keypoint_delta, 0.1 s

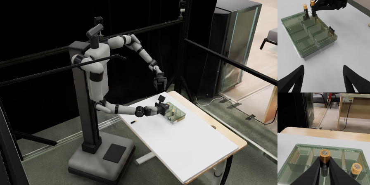R 216 1170 1532, 72 19 67, 68 0 -73, 13. L 180 1156 1739, 3 48 -88, -100 -1 -4, 59. Camera 1282, 0 56 83, 100 0 0

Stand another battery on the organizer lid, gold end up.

R503510501510495492492495511 L500500500496500500505500500
